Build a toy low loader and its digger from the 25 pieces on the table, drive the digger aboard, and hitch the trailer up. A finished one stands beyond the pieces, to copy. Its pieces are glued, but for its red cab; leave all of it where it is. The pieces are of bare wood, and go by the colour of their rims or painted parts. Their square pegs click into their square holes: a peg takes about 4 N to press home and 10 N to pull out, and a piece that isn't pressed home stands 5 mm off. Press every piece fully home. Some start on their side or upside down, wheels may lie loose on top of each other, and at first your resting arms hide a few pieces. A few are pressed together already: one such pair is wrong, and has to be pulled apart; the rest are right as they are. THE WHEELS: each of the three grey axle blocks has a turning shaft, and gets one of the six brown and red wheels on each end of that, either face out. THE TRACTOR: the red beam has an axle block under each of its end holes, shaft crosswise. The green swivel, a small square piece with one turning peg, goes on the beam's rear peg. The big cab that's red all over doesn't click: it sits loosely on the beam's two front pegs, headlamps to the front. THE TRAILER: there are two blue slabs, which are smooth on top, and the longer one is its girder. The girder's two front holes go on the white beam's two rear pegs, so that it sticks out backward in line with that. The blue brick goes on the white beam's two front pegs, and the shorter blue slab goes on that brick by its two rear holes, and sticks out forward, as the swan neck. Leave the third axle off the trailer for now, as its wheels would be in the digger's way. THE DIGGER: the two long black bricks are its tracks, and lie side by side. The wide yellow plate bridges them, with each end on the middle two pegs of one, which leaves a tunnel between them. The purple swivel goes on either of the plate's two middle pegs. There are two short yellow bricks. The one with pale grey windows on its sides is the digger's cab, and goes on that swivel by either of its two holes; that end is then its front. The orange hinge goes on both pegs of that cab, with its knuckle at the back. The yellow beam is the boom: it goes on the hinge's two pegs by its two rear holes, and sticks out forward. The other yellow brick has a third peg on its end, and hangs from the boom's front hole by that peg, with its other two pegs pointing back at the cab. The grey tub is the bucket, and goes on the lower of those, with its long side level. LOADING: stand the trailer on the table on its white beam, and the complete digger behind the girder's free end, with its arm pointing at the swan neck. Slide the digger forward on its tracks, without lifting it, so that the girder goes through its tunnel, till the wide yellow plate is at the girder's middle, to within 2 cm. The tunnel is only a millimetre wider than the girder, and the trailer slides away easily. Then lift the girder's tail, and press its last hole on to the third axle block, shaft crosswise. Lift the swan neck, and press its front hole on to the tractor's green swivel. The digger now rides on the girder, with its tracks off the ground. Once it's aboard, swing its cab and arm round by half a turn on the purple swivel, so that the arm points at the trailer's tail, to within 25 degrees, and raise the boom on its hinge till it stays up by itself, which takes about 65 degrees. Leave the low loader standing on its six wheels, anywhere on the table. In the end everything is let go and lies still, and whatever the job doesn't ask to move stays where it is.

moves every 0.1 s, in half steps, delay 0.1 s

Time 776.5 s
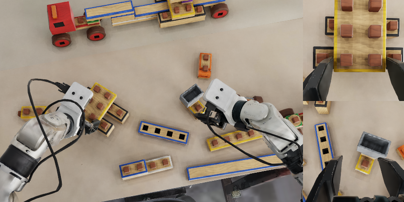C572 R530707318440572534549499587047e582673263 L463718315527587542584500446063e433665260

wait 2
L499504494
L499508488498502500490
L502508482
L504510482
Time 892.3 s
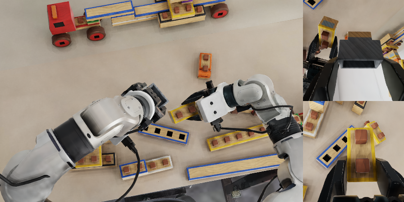C572 R521706314426567494462465585031e572676274 L501685318529585545432485572051e456638269

L458546552487472488490
L471544539491480491490
L479550530495486493490
L485560522497490494490
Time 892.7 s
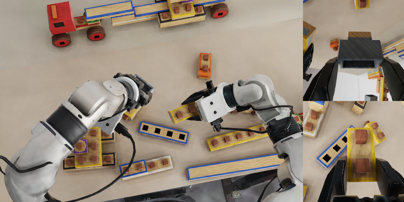C572 R521706314426567494462465585031e572676274 L494694325527587542422495562051e456643272

L490564519498492496490
L496538516
L499530512502498498490
L497530510
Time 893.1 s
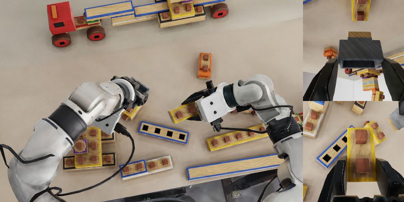C572 R521706314426567494462465585031e572676274 L493703327528587541419498559051e454649274

L497532508502498498490
L501524506
L504520504502500498490
L504516502
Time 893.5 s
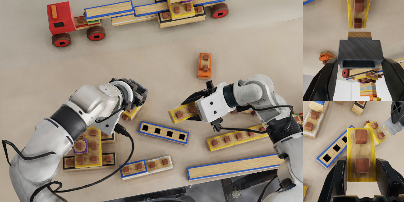C572 R521706314426567494462465586031e572676274 L492709328528587541418499557051e454652275

L502514502
L502512504500500500490
L502514504
L502512504
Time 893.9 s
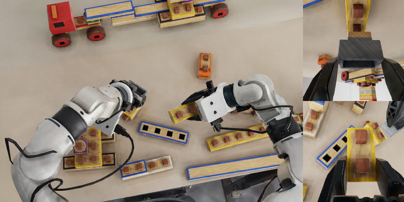C572 R521706314426567495462465586031e572676274 L491712328527587541418499557051e454653276

L502506502
L504500502
L504498500
L504498500
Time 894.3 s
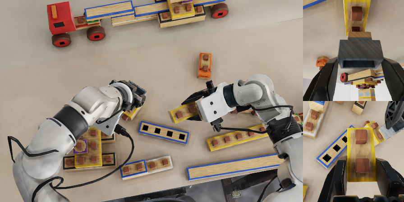C572 R521706314426567495462465586031e572676274 L491713329527587541418499557051e454654276

L504498500
L504498500
L504498500
L504498498
L504498498
L504498498
L504498500
L504498500
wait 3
L504502496
L507506495
L507504495
L504502498
hold
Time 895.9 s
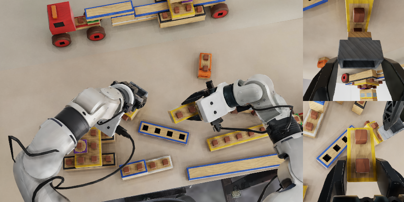C572 R521706314426567495462465586031e572676274 L492714328527587541418499557051e454655276

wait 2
L502502498
L502502498
L502504498498500498490
L502504500
L502506500
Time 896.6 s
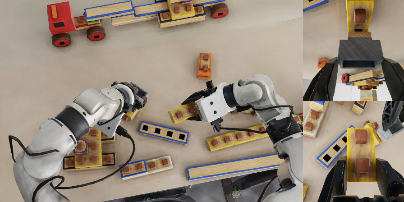C572 R521706314426567495462465586031e572676274 L492714328528587541418499557051e454655276

L500508500
L500508498
L498508496
L499508494
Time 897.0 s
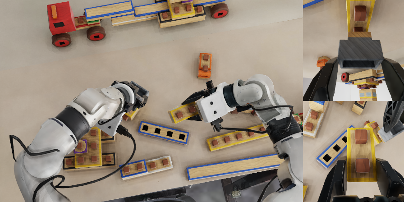C572 R521706314426567495462465586031e572676274 L493714329528586542418499557051e454655277

L499506494
L499508494
L499508494
L499506494
L499508494
L499508494
L499508494
L499508494
L499506494
L499506494
L497506494
L497506492
L495508491
L493508489
L495506491
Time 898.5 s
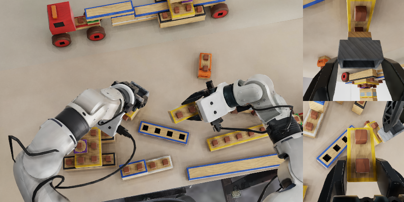C572 R521706314426567495462465586031e572676274 L493714329529586542418500557051e454655276

L497506492
L497506494
L497506494
L497506494
L497506494
L497506494
L497506494
L496506496
L496506496
L498504496
L498506496
L496506496
L498504496
L498504498
L498506498
L498506496
L498506496
L496506498
L496506498
L496506498
L496506498
L496506498
L496506498
L496506498
L496506498
L496506498
L496506498
L496506498
L496506498
L496506498
L496504498
L496504498
L496506500
L496506500
L496506500
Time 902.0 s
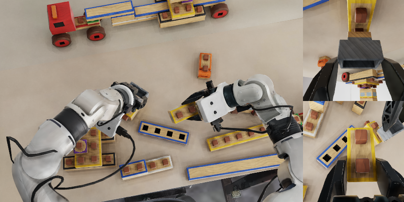C572 R521706314426567495462465586031e572676274 L492714328529586542418500557051e454655276

L496506500
L496506500
L496506500
L496506500
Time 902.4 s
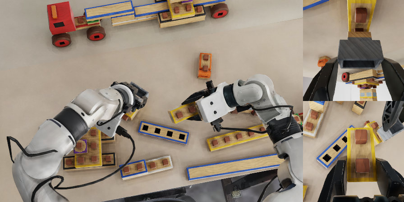C572 R521706314426567495462465586031e572676274 L492714328529586541418501557051e454655276

L496506500
L498506500
L498506498
L498506498
L498506498
L498506498
L498506498
L498506498
L498508498
L498510498
L496510500
L496512500
L496512498
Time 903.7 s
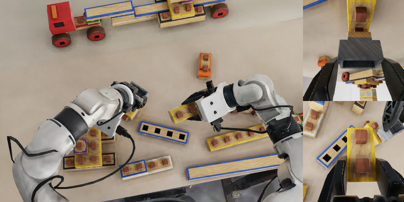C572 R521706314426567495462465586031e572676274 L492714329530586542418501557051e454655276

L496512498
L496512496
L496512496
L496512496
L496512496
L496512496
L496512496
L496512496
L496512496
L496512496
L496512496
L496512496
L494512495
L495514493
L495514493
L494512495
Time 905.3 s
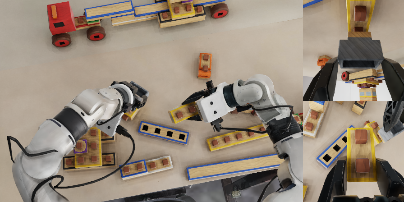C572 R521706314426567495462465586031e572676274 L492714329530586542418501557051e454655276

L494512495
L495512493
L495512493
L495512493
L494512495
L494512495
L495512493
L495512493
L495512493
L494512495
L494512495
L495514493
L495514491
L495514491
L493514493
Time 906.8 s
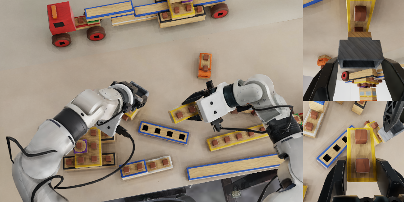C572 R521706314426567495462465586031e572676274 L492714329530585543418501557051e453655276

L493514493
L493512493
L495514493
L493514493
L495512493
L495514491
L495514493
L495514493
L493514493
L495512493
L495514491
L498504496498498502490
L502494500500496504490
L496496496
L493496489
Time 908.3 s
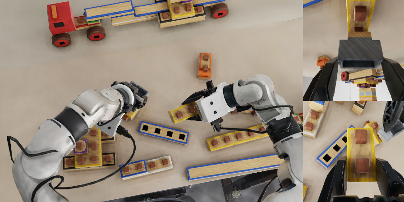C572 R521706314426567495462465586031e572676274 L492714329528586543417499556051e453655276

L495496491
L498496496
L502496500
L502496500
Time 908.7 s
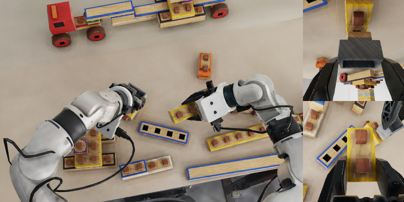C572 R521706314426567495462465586031e572676274 L491714328527586543417499555051e453655276

L502496500
L502496498
L502496498
L502496500
L502496500
L502496500
L504496500
L502496500
L502496500
L504496500
L506496503
L508496503
L510496503
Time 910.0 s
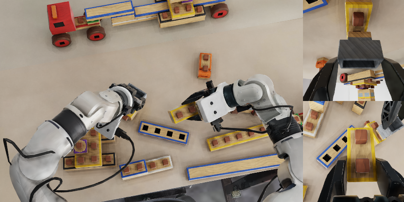C572 R521706314426567495462465586031e572676274 L491714328526587543417498555051e453655276

L508496503
L506496503
L506496501
L506496503
L506496503
L506496503
L506496503
L504496502
L504496502
L504496502
L504496502
L504496502
L504496502
